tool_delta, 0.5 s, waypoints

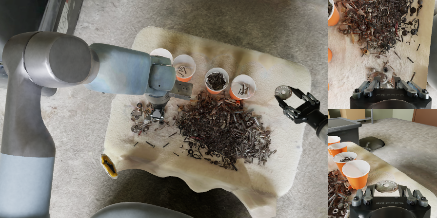R 373 1210 390, -47 49 73, 83 -2 55, 51. L -9 1225 323, 3 100 -7, -19 -7 -98, 27. Camera 1302, 0 96 27, 100 0 0

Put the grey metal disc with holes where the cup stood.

R476514553492498507489 L502502517499494526499
